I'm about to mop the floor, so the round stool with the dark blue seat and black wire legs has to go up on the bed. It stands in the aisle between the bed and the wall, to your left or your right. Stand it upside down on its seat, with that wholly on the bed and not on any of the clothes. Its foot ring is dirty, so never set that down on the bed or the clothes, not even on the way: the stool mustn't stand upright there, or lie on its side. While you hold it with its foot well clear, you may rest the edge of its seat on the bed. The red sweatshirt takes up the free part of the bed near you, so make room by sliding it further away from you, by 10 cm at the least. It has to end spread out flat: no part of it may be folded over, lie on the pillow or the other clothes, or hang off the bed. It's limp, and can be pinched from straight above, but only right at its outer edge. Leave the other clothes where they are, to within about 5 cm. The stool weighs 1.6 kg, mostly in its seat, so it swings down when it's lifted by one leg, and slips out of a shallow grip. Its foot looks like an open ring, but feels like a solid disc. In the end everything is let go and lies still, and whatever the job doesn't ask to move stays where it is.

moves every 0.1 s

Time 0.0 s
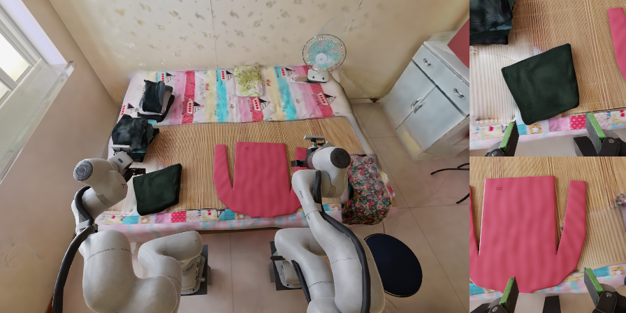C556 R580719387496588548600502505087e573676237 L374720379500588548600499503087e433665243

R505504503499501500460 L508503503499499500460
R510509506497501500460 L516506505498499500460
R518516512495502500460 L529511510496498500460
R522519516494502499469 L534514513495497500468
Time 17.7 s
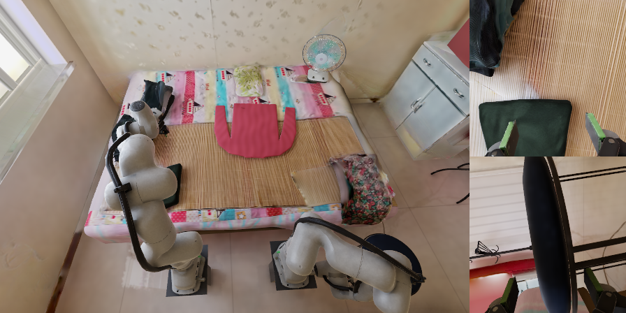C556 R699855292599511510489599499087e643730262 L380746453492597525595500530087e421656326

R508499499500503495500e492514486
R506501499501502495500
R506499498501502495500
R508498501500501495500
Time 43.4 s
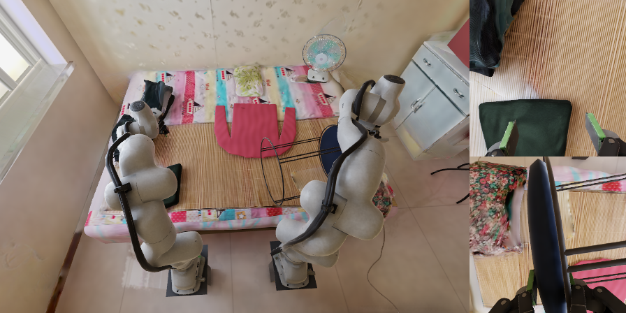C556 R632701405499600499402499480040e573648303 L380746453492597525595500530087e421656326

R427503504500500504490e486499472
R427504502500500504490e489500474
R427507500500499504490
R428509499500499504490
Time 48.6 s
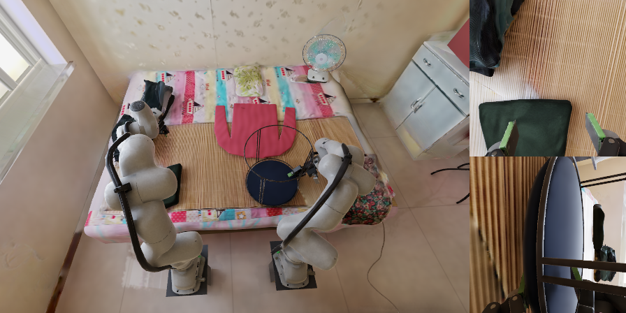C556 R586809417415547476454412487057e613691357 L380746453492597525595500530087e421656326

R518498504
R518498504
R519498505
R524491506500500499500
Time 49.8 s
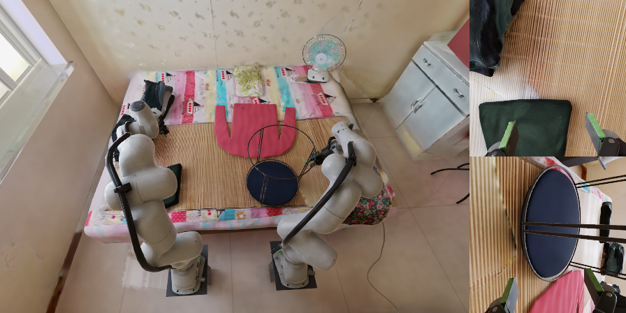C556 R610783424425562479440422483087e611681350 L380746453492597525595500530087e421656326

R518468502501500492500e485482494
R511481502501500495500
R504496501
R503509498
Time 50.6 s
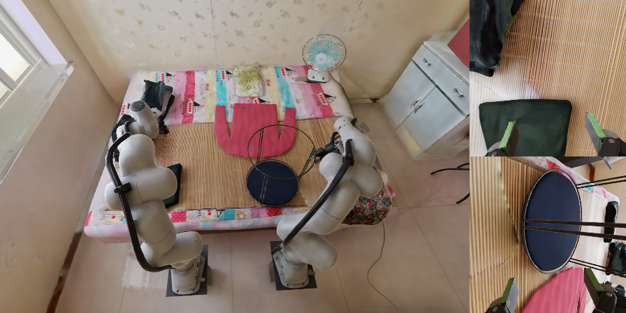C556 R613776425428567479436425482087e608677348 L380746453492597525595500530087e421656326

R501502500
hold
hold
hold
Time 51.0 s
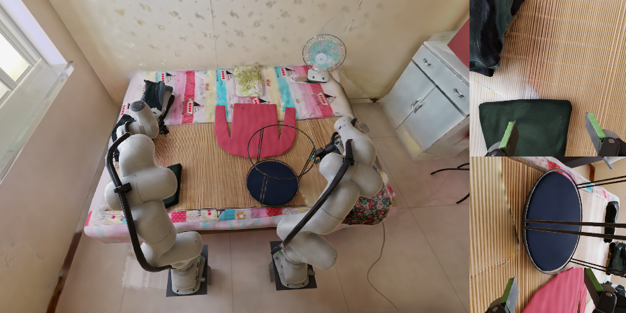C556 R613777425428567479436425482087e608677349 L380746453492597525595500530087e421656326

hold
hold
hold
hold
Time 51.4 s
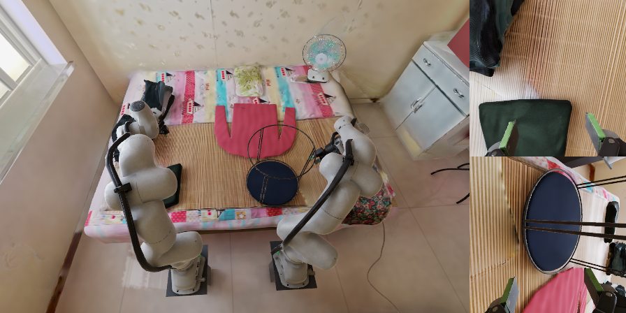C556 R613777425428567479436425482087e608677349 L380746453492597525595500530087e421656326

hold
hold
hold
hold
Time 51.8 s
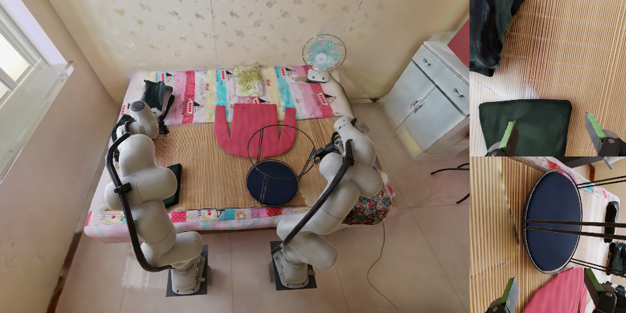C556 R613777425428567479436425482087e608677349 L380746453492597525595500530087e421656326

done
